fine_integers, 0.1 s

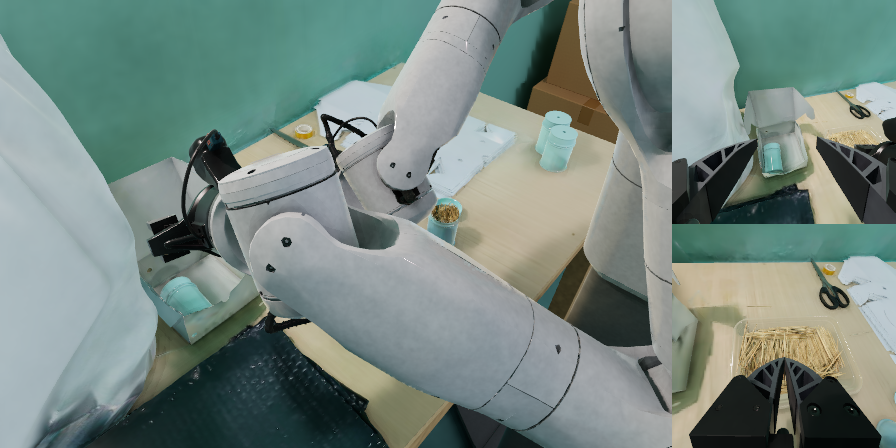R 376 109 64, 60 -24 -76, -23 -97 12, 0. L 365 313 222, 80 -21 -57, -26 -97 0, 80. Camera -36 539 616, 49 -54 -68, -74 -68 0
37635,10927,6444,27692,-2667,9854,43,36459,31269,22169,26576,-3452,13973,8000

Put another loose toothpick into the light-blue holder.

37568,11132,7241,27747,-2715,9864,0,36459,31269,22169,26576,-3452,13973,8000
